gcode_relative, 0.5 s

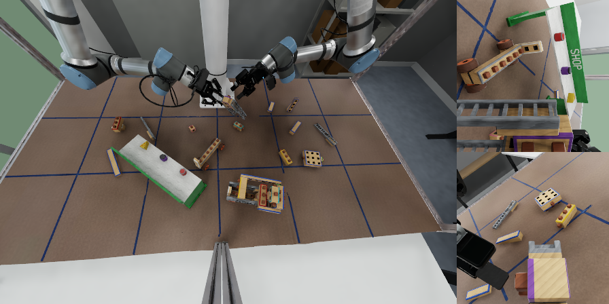R 311 25 265, 13 79 -60, 78 -45 -42, 31. L 306 90 299, 39 -77 -51, 20 -47 86, 78. Camera 857 1 809, -41 7 -91, 6 100 5

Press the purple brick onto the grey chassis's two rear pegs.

T1 G91 G1 X0.4 Y0.0 Z0.4 A0.0 B0.0 C0.0 S0.0
T2 G91 G1 X6.1 Y-7.4 Z-5.6 A0.0 B0.0 C0.0 S78.3
